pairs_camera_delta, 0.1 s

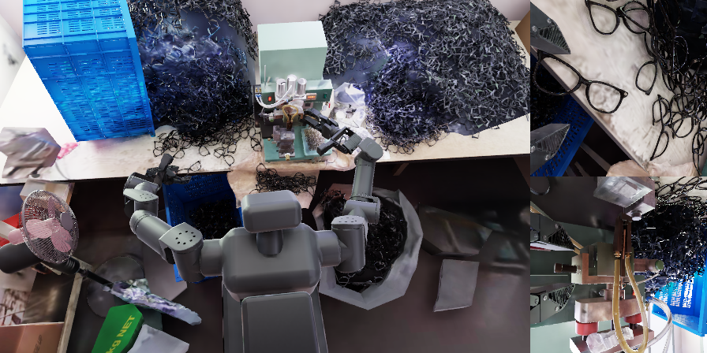R 197 -291 1327, -68 -60 43, -7 -53 -85, 45. L -426 -17 1526, 44 -12 89, 78 55 -31, 90. Camera 1348, -1 -47 -88

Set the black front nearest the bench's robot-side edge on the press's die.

R: position x=+0 y=+0 z=+0 grip=+1 | L: position x=+0 y=+2 z=+1 rotation rx=-0.2 ry=-0.2 rz=+0.2 grip=-3
